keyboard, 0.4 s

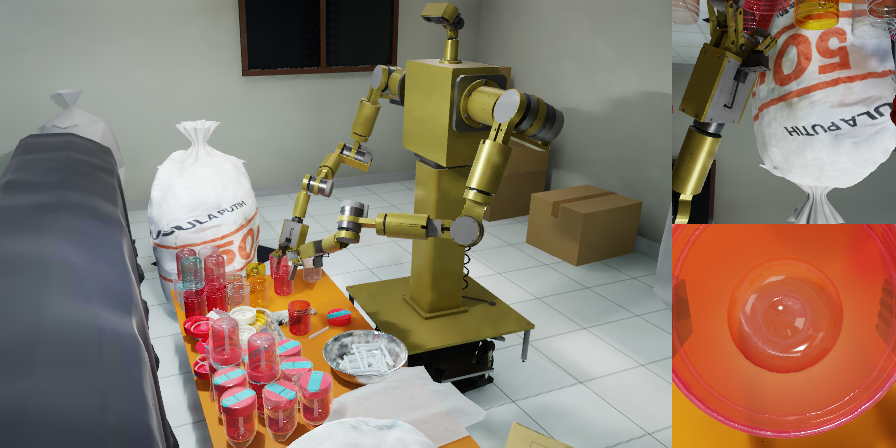R -191 918 1969, -25 93 -28, -75 0 66, 71. L -104 733 1724, -39 48 79, -90 0 -44, 81. Camera 997, 0 34 94, 100 0 0

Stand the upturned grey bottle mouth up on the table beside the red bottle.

R> d2 r7 s1 z12
